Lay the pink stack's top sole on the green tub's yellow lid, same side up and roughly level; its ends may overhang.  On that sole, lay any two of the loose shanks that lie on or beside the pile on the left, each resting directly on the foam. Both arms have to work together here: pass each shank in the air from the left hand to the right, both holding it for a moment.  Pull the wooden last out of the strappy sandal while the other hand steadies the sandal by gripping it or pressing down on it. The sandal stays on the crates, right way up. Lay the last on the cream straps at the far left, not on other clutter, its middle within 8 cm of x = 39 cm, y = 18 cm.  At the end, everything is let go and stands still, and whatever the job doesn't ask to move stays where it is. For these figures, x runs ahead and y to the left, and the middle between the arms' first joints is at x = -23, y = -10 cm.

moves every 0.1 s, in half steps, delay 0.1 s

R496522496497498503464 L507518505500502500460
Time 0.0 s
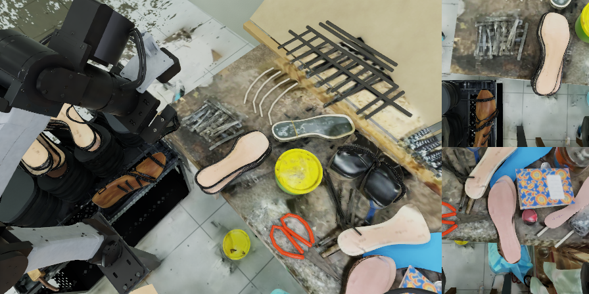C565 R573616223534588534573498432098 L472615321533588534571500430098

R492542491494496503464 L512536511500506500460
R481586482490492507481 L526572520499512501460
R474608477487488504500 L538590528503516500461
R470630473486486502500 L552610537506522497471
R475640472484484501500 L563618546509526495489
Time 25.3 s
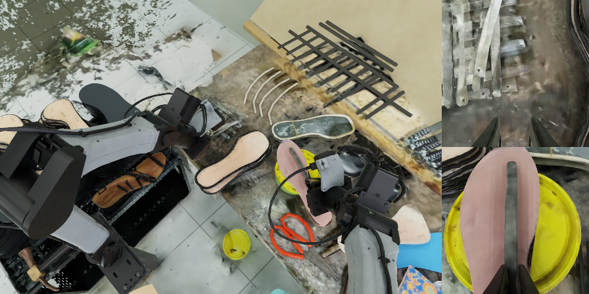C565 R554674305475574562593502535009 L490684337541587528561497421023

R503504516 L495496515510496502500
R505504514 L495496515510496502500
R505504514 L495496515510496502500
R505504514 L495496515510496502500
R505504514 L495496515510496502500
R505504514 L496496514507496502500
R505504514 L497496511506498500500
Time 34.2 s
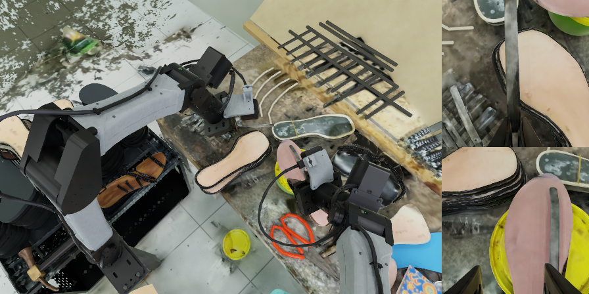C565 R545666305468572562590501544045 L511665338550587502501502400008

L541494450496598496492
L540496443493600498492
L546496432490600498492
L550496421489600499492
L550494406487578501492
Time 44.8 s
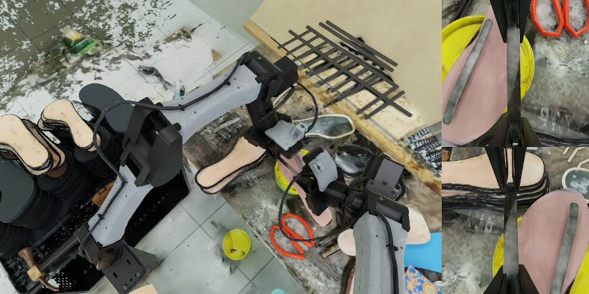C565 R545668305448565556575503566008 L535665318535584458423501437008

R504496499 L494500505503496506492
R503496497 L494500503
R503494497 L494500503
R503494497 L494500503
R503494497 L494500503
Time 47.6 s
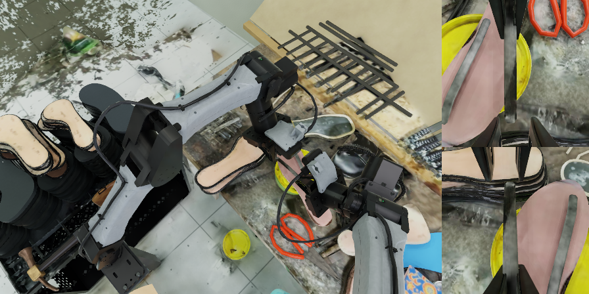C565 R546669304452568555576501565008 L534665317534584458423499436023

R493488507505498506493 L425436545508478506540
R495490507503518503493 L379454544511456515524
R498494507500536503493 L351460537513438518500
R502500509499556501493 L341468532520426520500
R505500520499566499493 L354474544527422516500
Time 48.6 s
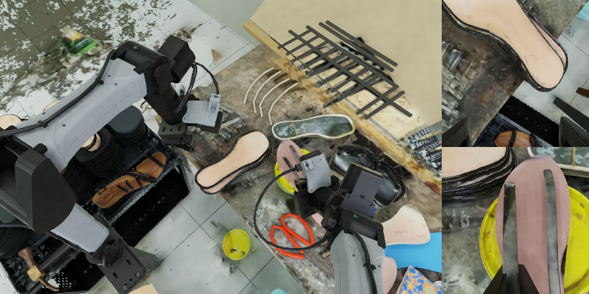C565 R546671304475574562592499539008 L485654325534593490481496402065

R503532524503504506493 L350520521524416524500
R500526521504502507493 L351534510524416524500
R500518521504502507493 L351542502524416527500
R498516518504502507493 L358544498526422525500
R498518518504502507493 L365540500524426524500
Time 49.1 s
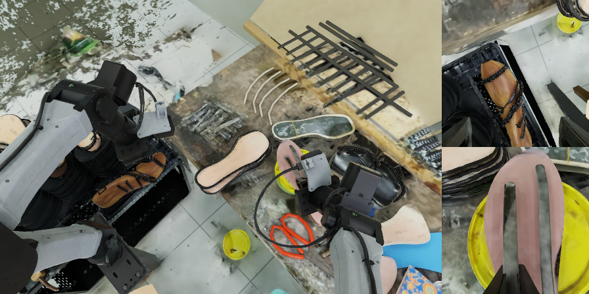C565 R548673305477575562593498536008 L452661321517598513538505408065

R498516518504502507493 L392530505523440520500
R496518517504502507493 L416520511519452518500
R496518517502500509493 L449508521518472514500
R495518515502500509493 L470500524515484511500
R495518515502500509493 L482498524512490508500
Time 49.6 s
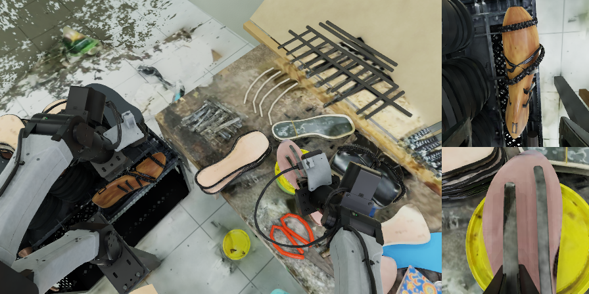C565 R548673305478575563593497536008 L436667318503598521564514424065

R495518515502500509493 L486496523512494508500
R495518515502500509493 L487496522511494506500
R495518515502500509493 L486498520511494506500
R495514512504500507493 L488498519511494506500
R494502511504500507493 L488498519511496506500
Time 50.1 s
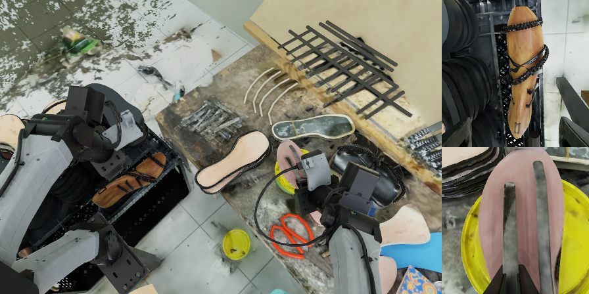C565 R548676306477575562594499535008 L435667318502597522565516425065

R495492510505498503493 L488496519509496508500
R494494505 L488496519508496506500
R494494505 L488496519510496505500
R494494505 L489496518510496505500
R494494505 L489496518510496505500
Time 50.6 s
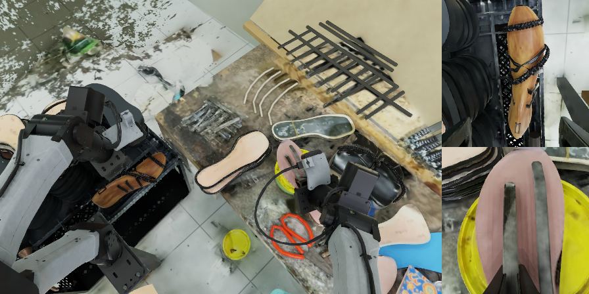C565 R548676307477574563594499535008 L435667318502597523565516426065

R494496503 L489496518508496506500
R494496503 L489496518510496505500
R493496504 L489496518510496505500
R493496504 L489496518510496505500
R494496503 L489496518508496506500
R494496503 L489496518510496505500
R494496503 L491496516508496506500
R494496503 L492498515508496506500
R494496503 L491498514507498505500
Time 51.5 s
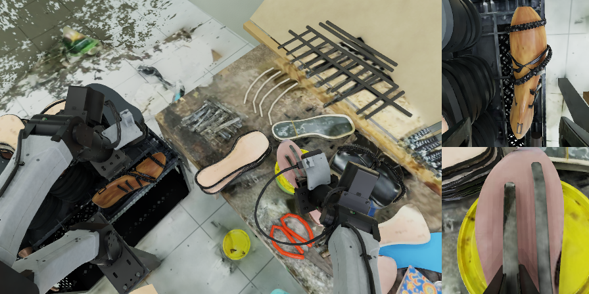C565 R548676307477574563594499535008 L435666319501597524565517426065

R494496503 L492498512507498505500
R497498503 L492498512507498505500
L495498512507498505500
L495498512507498505500
L492498512507498505500
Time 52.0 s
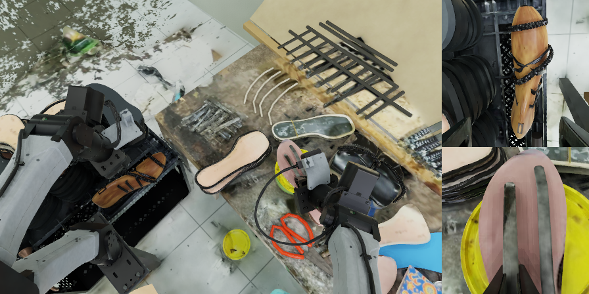C565 R548675307476573564593500536008 L435666319501597524566518427065

R499498501500500500514 L483512502502496509500
R499500501500500500508 L474526491499496511500
R499500501500500500509 L459546475492494518500
L445558466487492522500
R499480501 L438564464487494525500
R500462500 L435566464486496526500
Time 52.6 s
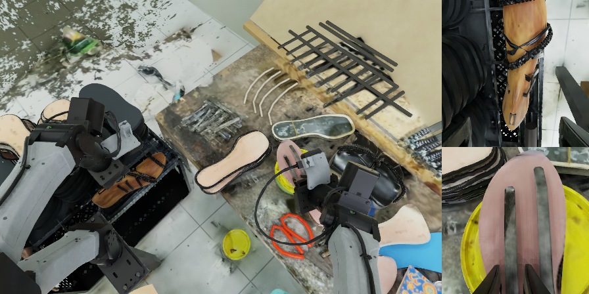C565 R548675307476573564593500536018 L430674313495599516568515428065

R476430497501498501522 L442568471487498525500
R452410492503494500522 L449568479492500524500
R396428486508488500511 L459566494496502520500
R355444485517484498500 L467562505501502516500
R331474482521482497500 L475556517505502512500
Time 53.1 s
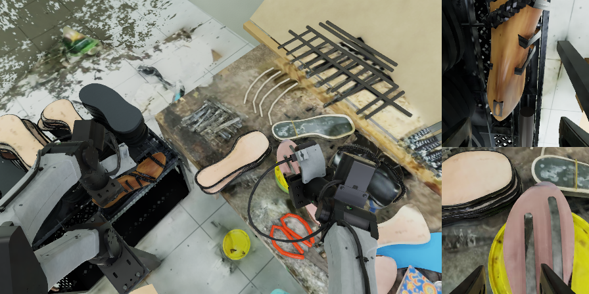C565 R539666308472571565592499540039 L422689304485599504568514428065

R335498487523482496500 L480552523508502509500
R353500498526488493500 L484548525509502508500
R361492504530490492500 L484546525509502508500
R361480506536492492500 L487530522508502509500
R361474509539492492500 L486514520508502509500
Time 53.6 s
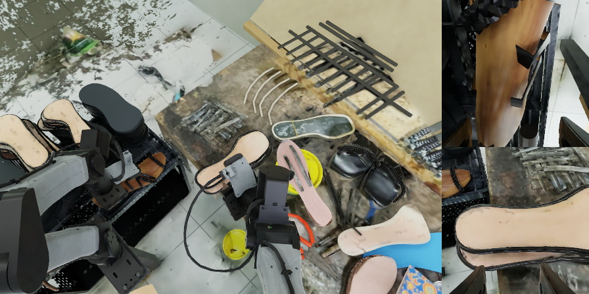C565 R501671304460566564582495557039 L420699304484599503568514428065

R361474509539492495500 L488504519507502507500
R362476511539494495500 L489502512505502506500
R366490515536494495500 L490502507503502506460
R369514518530496495500 L490502504503502506460
R399550534523500496500 L491502502501502507460
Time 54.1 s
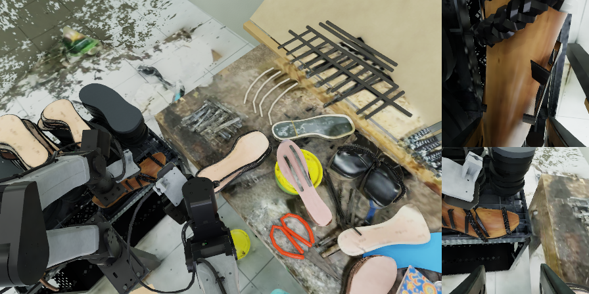C565 R467669304450553569572481567039 L420700307482598507568517429040

R423560555521504497500 L495504497498502504466
R458558576518508500500 L495504497498502504466
R481554584517510501500 L495504497498500504467
R494552583514510501500 L495504497
R498556579514510501500 L495504497
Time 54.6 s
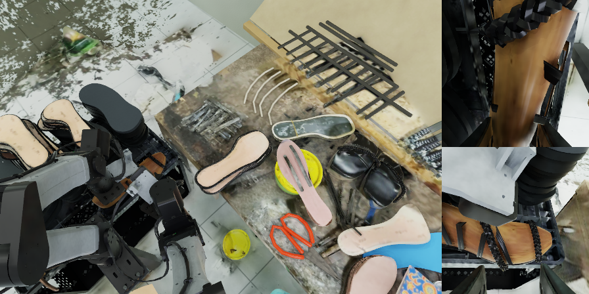C565 R450687311448550569568476569040 L419700307481598507568518429034

R506552567510510499500 L495504497
R510546556507510499500 L495504497
R515520538507508499500 L495504497
R516500526507508499500 L496504498
R515490516507508499500 L497504497
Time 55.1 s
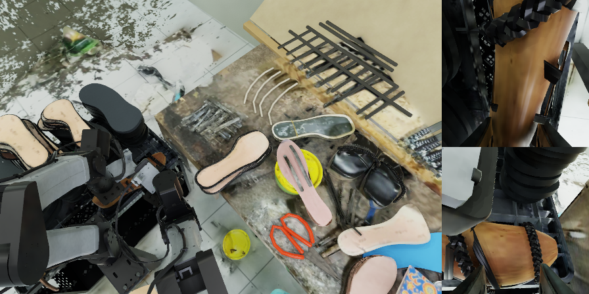C565 R449698321448549570569475568040 L419700307481598507568518429034

R513488515507506499500 L497504497
R515490514507506499500 L495504497
R513492512507506499500 L495504497
R513492512506506497500 L495504497
R513494512506506497500 L497504497
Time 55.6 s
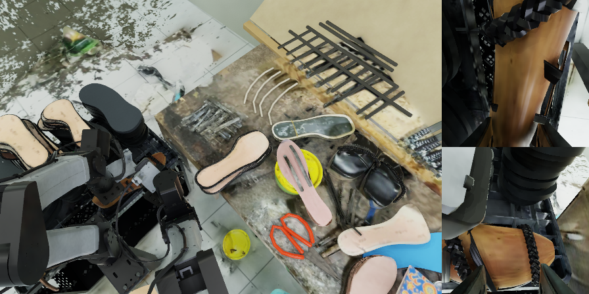C565 R449698321448548571569475568040 L419700307481598507568518429034

R515496511506506497500 L497504497
R515496511506506497500 L497504497
R513496512504506499500 L495504497
R515496511504506499500 L495504497
R515496511503506497500 L496504498
R515496511503506497500 L497504497
R514498509503506497500 L497504497
R514498509503506497500 L495504497
R514498509503506497500 L495504497
R514498509503506497500 L495504497
R514498509503506497500 L497504497
R514498509503506497500 L497504497
R512498508503506497500 L497504497
R508498506 L495504497
R503498503 L495504497
L495504497
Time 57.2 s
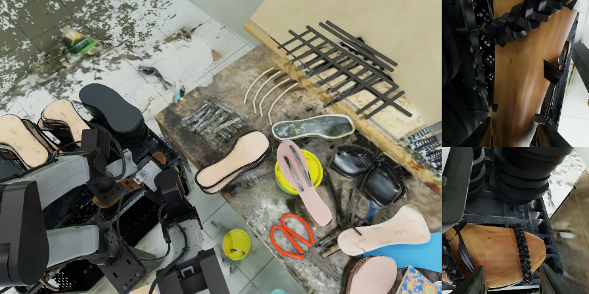C565 R450697322450548573571473566040 L419700307481598507568518429034

L497504497
L497504497
R500506506 L497502497
R501516510 L496502498
R503526516501500501500 L497502500
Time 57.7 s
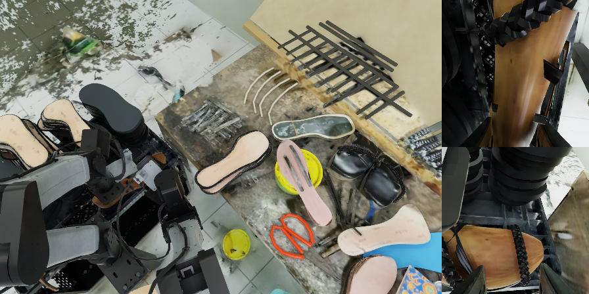C565 R450697323451547573571473565040 L419700307481598507568518429034

R508536517 L497502500
R508538517 L497502500
R508536517501500501500 L496502498
R502530517 L496502498
R501530516 L496502498
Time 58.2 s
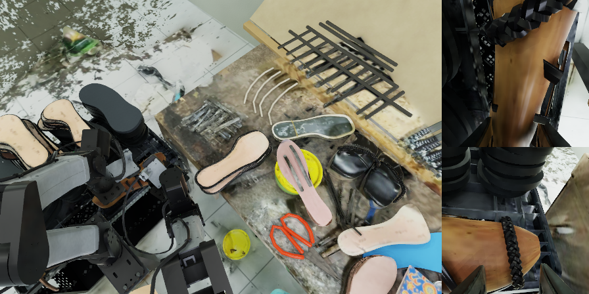C565 R452704327452546575572473563040 L419700307481598507567518429034

R501528516 L496502498
R502532514501498501500 L497502497
R500534506
R497536494496496498500
R498538486492496497500
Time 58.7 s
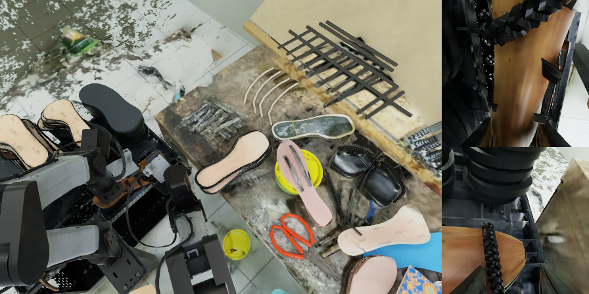C565 R453704332451541577573471561040 L419700307481598507568519429034

R499538484490496498500
R497538484489496497500
R495538483489496497500
R495538483489496497500
R497538484489496497500
R497538484489496497500
R495538483489496497500
R492534483489496497467
R490530482489496497467
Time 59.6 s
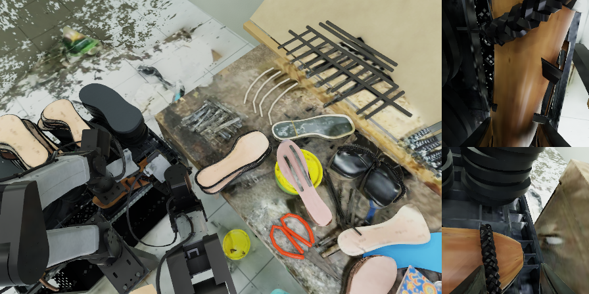C565 R452704332450541577573472562031 L419700307481598507568519429033

R501526489492500497484
R509522495493504495500
R509522495493504495500
R509522495493504495500
R509522495493504495500
R509522495493504495500
R509522495493504495500
R509520495493504495500
R509520495493504498500
R509520495493502498500
R509520495493502498500
R509520495493502498500
R509520495493502498500
R509520495493502498500
R509520495493502498500
R509520495493502498500
R509520495493502498500
R509520495495502497500
R509518495495502497500
R507518496495502497500
R509518495495502497500
R507512499495502497500 L491494492496502504490
R505504506495502497500 L484486488494504505490
R509504508495502497500 L474486483496506504490
R512504511496502498500 L467486476496508504490
